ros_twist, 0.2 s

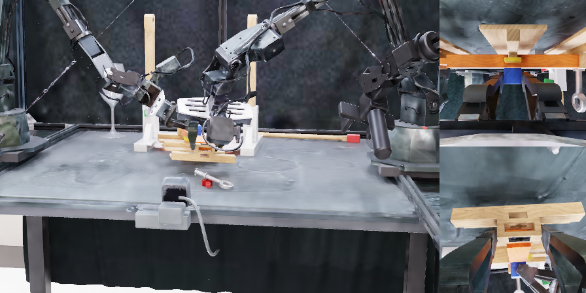R -82 -23 64, 45 25 -86, -33 94 10, 41. L 27 23 84, 30 -81 -51, 94 34 1, 24. Camera -1398 -212 321, 97 12 -19, 12 -99 1

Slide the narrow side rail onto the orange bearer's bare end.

right_twist: {linear: {x: 0.026, y: 0.012, z: -0.001}, angular: {x: 0.00, y: 0.01, z: -0.01}}
right_gripper: {position: 0.000}
left_twist: {linear: {x: 0.003, y: 0.000, z: -0.001}, angular: {x: 0.00, y: 0.00, z: 0.00}}
left_gripper: {position: 0.000}
